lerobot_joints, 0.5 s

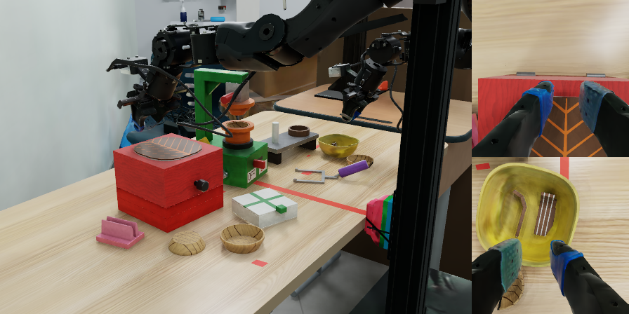R joints -3 37 -1 84 37 2 -57, 282 -299 96, 41 -1 -91, -3 -100 -1, 18. L joints -54 -14 21 32 -25 -6 51, 491 201 161, 53 -5 -85, -9 -100 0, 19. Camera -266 912 470, 56 -75 -34, -80 -60 -1
{"right_j1.pos": -2.6, "right_j2.pos": 36.9, "right_j3.pos": -1.0, "right_j4.pos": 84.5, "right_j5.pos": 37.2, "right_j6.pos": 2.4, "right_j7.pos": -57.1, "right_grip.pos": 19, "left_j1.pos": -54.5, "left_j2.pos": -14.2, "left_j3.pos": 20.7, "left_j4.pos": 31.6, "left_j5.pos": -24.6, "left_j6.pos": -6.2, "left_j7.pos": 51.1, "left_grip.pos": 20}

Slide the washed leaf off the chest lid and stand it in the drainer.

{"right_j1.pos": -2.6, "right_j2.pos": 36.9, "right_j3.pos": -1.0, "right_j4.pos": 84.5, "right_j5.pos": 37.2, "right_j6.pos": 2.4, "right_j7.pos": -57.1, "right_grip.pos": 19, "left_j1.pos": -55.4, "left_j2.pos": -12.4, "left_j3.pos": 21.4, "left_j4.pos": 24.2, "left_j5.pos": -23.5, "left_j6.pos": -7.7, "left_j7.pos": 45.3, "left_grip.pos": 21}
